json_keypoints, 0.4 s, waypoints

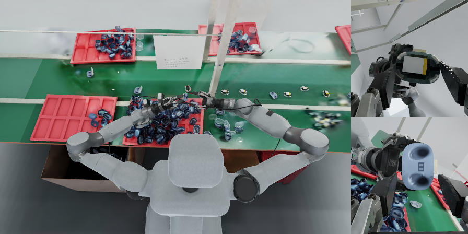R 466 5 333, 20 98 -1, 86 -17 48, 54. L 463 27 339, 19 -89 41, -21 38 90, 53. Camera -140 47 1247, 47 2 -88, 4 -100 0
{"right": {"points": [441.6, -112.3, 334.4, 434.1, 11.6, 314.8, 498.1, -1.3, 350.7]}, "left": {"points": [439.3, 133.9, 289.1, 454.9, 41.0, 372.0, 470.3, 13.4, 305.7]}}

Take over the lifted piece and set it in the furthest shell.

{"right": {"points": [442.9, -111.9, 334.7, 449.1, 9.2, 322.5, 486.0, 1.8, 343.1]}, "left": {"points": [439.2, 133.7, 288.8, 456.3, 38.1, 365.2, 468.8, 15.9, 311.8]}}
